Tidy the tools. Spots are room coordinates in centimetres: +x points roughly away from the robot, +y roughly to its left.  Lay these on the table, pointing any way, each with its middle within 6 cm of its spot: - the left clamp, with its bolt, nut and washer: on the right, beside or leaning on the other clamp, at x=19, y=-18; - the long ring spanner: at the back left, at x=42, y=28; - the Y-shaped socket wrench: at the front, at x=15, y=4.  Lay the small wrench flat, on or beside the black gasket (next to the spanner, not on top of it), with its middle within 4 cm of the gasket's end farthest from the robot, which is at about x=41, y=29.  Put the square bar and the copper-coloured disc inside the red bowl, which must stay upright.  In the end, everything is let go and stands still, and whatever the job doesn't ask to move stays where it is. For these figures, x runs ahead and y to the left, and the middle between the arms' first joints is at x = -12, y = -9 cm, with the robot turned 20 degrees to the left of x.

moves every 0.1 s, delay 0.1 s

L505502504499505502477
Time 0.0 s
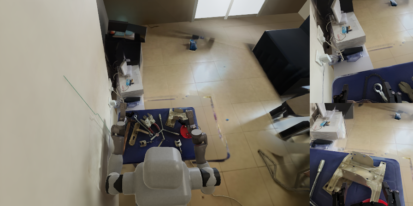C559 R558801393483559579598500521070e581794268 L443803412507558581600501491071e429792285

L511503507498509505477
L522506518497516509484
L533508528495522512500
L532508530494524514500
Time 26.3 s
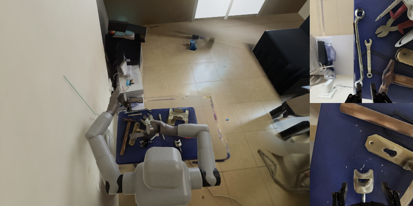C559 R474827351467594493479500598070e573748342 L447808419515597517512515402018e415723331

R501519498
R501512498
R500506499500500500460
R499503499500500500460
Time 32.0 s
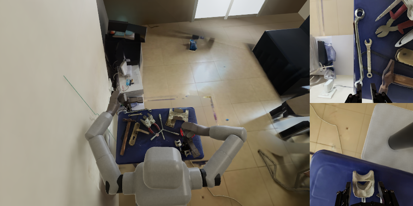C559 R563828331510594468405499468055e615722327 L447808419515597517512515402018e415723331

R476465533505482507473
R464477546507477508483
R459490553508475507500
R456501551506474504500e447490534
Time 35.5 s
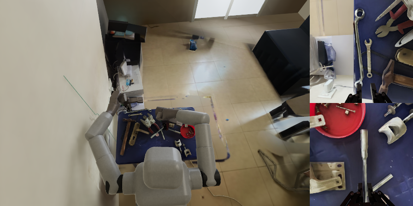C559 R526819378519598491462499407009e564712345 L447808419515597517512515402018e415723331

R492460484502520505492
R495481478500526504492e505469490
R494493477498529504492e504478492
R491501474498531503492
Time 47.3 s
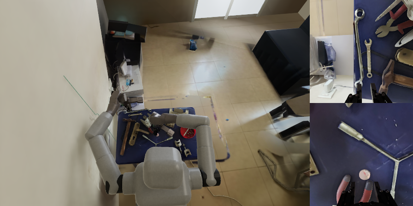C559 R504825371503600499443500418037e568726346 L447808419515597517512515402018e415723331

hold
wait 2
R499511500
R499520500
R500526498e490505500
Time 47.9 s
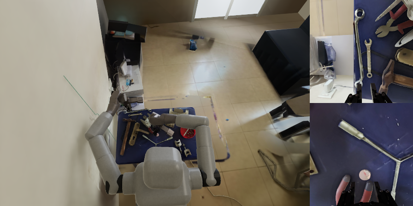C559 R504828372503600499443501418037e567727346 L447808419515597517512515402018e415723331

R499525498e487501500
R503517502
R502511502
R501507500500500500463
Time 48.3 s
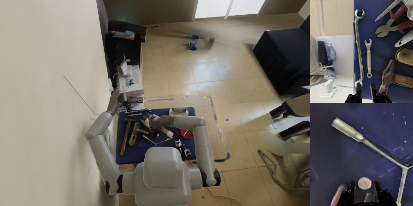C559 R504836372502600499443500418037e564729346 L447808419515597517512515402018e415723331

R501504499500500500463e492490500
R501502500500500500473e492489501
R502501501500500499473
R502502500500500499473
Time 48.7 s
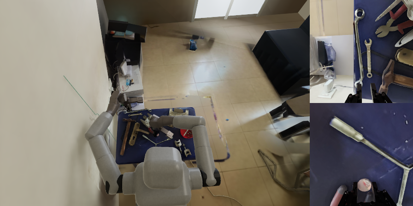C559 R504837372502600498443500418028e562727346 L447808419515597517512515402018e415723331

R501502500
R501502499
R502502499
R502502499
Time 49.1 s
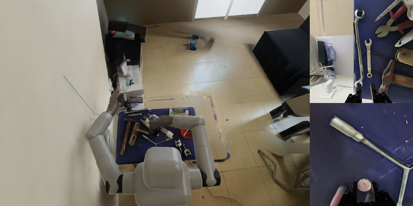C559 R503837372502600498443500418028e562727346 L447808419515597517512515402018e415723331

R502502500
R502501500
R502502500
R502502499
R502502499
R502495500
R502489500
R506476501500502500490
R509466501501503500490
R528466502501510500490e524460497
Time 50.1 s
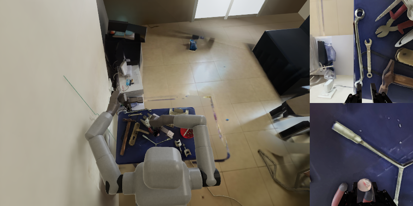C559 R505831371503600497441499419028e565723346 L447808419515597517512515402018e415723331

R545472501501516500490e536460494
R563485505502519498490
R564495501501520499490
R565500498500521500490
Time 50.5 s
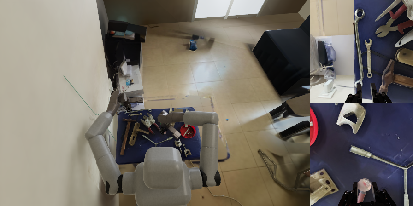C559 R522822371502600498425500434028e578711343 L447808419515597517512515402018e415723331

R564499498500522500490
R564499498500522500490e558508476
R563499498500522500490e559515471
R560502495499522501490
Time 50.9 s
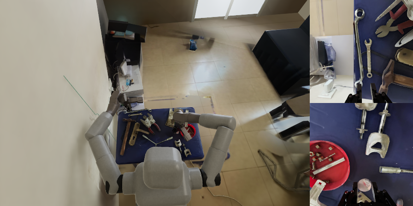C559 R548822371502600498409501459028e599709336 L447808419515597517512515402018e415723331

R559504496499522501490
R547512498500517500490e534519474
R534520498500512500490e524525481
R515523496499506501490
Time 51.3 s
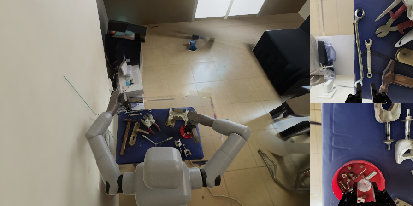C559 R569825370501600498401501484028e615715326 L447808419515597517512515402018e415723331

R507521498
R501514500
R500509499e502511499
R500504500e503509497
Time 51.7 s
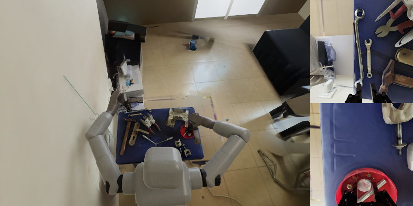C559 R572832369501600497401500487028e617720325 L447808419515597517512515402018e415723331

R500502499
hold
hold
hold
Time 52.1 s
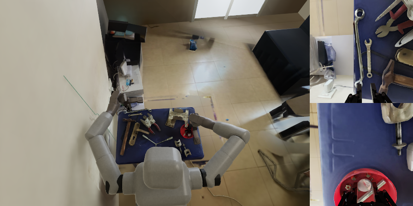C559 R571832369500600497401500487028e617722324 L447808419515597517512515402018e415723331

R501500500500501500514
R501500500500501500507
R500495500500500500505
R500491500
R500475501
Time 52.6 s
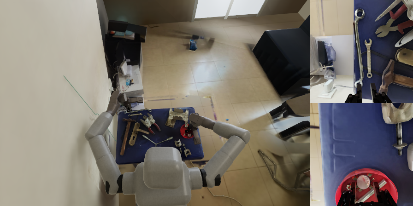C559 R572831369501600497401500487035e618721323 L447808419515597517512515402018e415723331

R500461501
R499463503
R499471503
R500481501
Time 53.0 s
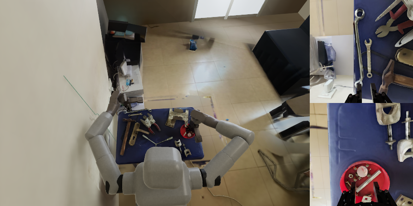C559 R572819369500600497401500487035e619717321 L447808419515597517512515402018e415723331

R500487501
R501495499
hold
hold
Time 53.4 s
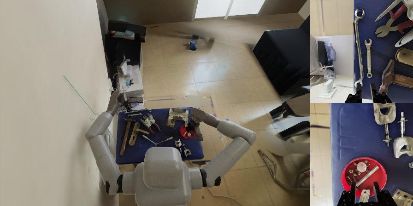C559 R571815369500600497401500487035e620714320 L447808419515597517512515402018e415723331

hold
hold
hold
hold
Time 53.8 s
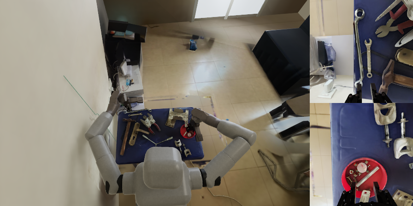C559 R572815369500600497401500487035e620714320 L447808419515597517512515402018e415723331

hold
hold
hold
hold
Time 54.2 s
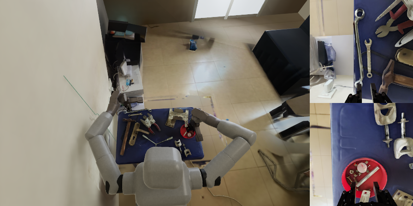C559 R572815369500600497401500487035e620714320 L447808419515597517512515402018e415723331

hold
hold
hold
hold
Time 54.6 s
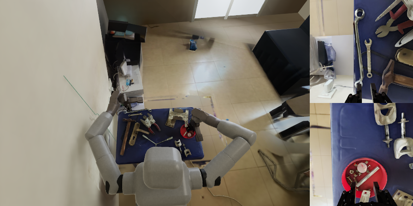C559 R572815369500600497401500487035e620714320 L447808419515597517512515402018e415723331

done
